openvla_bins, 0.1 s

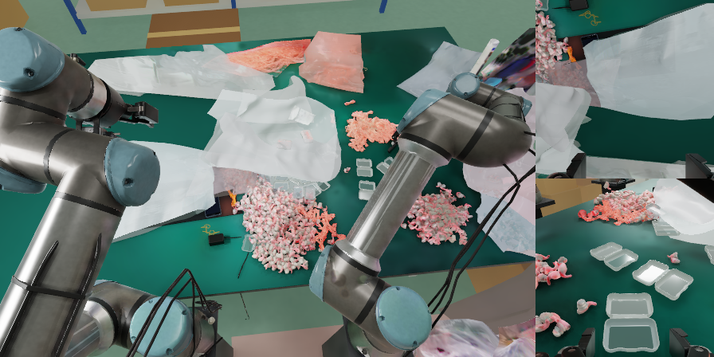R 463 -75 1128, -65 73 21, -60 -66 45, 68. L -294 -119 682, 0 7 100, -100 1 0, 87. Camera 934, -2 -55 -83

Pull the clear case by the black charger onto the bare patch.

135 116 120 132 132 124 198 128 128 128 128 128 128 255
